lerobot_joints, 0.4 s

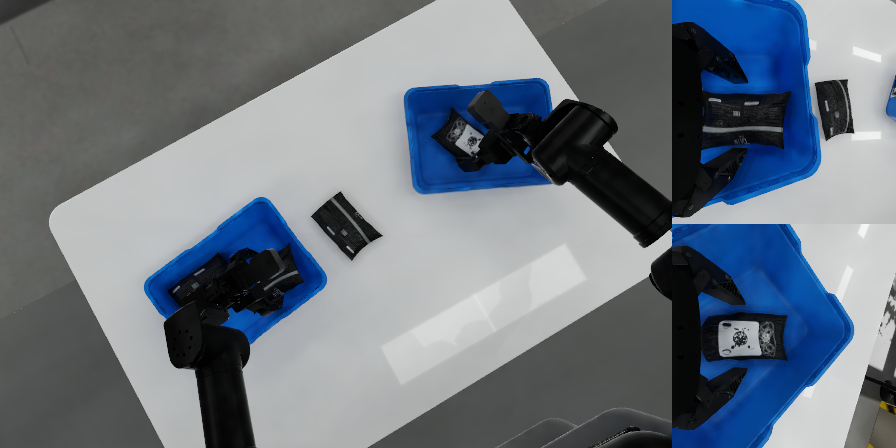R joints -34 -37 36 -68 -28 56 20, 536 -326 11, 37 18 -91, 42 -91 -1, 100. L joints -36 32 -44 -55 -17 4 -65, 484 203 11, 1 -41 -91, -100 -3 0, 100. Camera 365 109 1167, 13 -7 -99, -48 -87 0
{"right_j1.pos": -34.0, "right_j2.pos": -36.8, "right_j3.pos": 36.3, "right_j4.pos": -67.5, "right_j5.pos": -27.8, "right_j6.pos": 56.1, "right_j7.pos": 19.9, "right_grip.pos": 100, "left_j1.pos": -36.4, "left_j2.pos": 31.5, "left_j3.pos": -44.5, "left_j4.pos": -55.3, "left_j5.pos": -17.3, "left_j6.pos": 4.5, "left_j7.pos": -65.1, "left_grip.pos": 100}

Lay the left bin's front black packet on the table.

{"right_j1.pos": -34.0, "right_j2.pos": -36.9, "right_j3.pos": 36.4, "right_j4.pos": -67.9, "right_j5.pos": -27.7, "right_j6.pos": 56.1, "right_j7.pos": 19.6, "right_grip.pos": 40, "left_j1.pos": -36.5, "left_j2.pos": 31.4, "left_j3.pos": -44.5, "left_j4.pos": -55.1, "left_j5.pos": -17.3, "left_j6.pos": 4.5, "left_j7.pos": -65.2, "left_grip.pos": 40}
